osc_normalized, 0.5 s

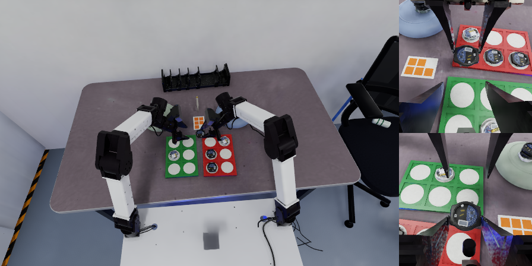R 384 -8 88, -6 70 -71, 100 9 0, 46. L 380 73 104, 6 -69 -72, -99 -10 1, 61. Camera -169 34 919, 55 -2 -83, -6 -100 -1

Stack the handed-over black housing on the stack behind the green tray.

[-0.002, 0.027, 0.008, 0.000, 0.000, 0.000, 0.24, -0.007, -0.077, -0.020, 0.001, 0.005, -0.002, -0.40]
